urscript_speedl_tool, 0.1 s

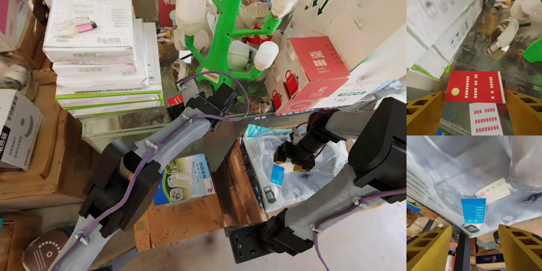R 385 662 195, -6 98 -19, 95 -1 -32, 60. L -4 571 370, -44 60 67, 84 1 55, 79. Camera 615, 11 91 41, 99 -12 0

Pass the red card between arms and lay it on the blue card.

speedl(in_tool([0.000, 0.000, 0.000, 0.00, 0.00, 0.00]), a=5) # right
rq_move(91) # right
speedl(in_tool([-0.032, -0.025, -0.123, 0.03, 0.00, 0.02]), a=5) # left
rq_move(47) # left
